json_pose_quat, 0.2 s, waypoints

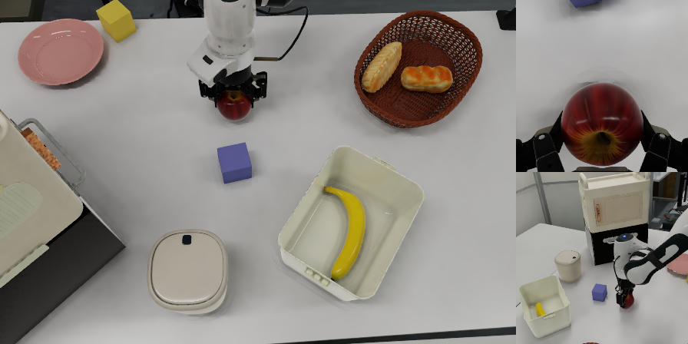R 519 39 34, 1 0 -100, 1 -100 0, 77. Camera 1068 88 858, -42 1 -91, -2 100 2
{"arm": {"position": [0.519, 0.039, 0.034], "rotation": [0.001, 1.000, 0.003, 0.003], "gripper": 0.077}}

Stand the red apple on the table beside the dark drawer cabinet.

{"arm": {"position": [0.519, 0.038, 0.072], "rotation": [0.001, 1.000, 0.002, -0.003], "gripper": 0.036}}
